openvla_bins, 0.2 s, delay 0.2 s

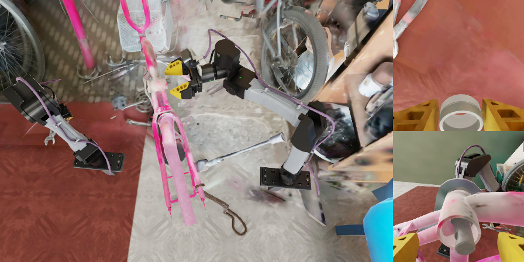R -79 -153 755, -96 25 -11, -27 -88 39, 65. L -632 -56 1166, -6 30 95, 85 -48 20, 33. Camera 1221, 2 -40 -92

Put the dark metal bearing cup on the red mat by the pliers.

128 128 128 128 128 128 180 124 138 148 124 128 123 0
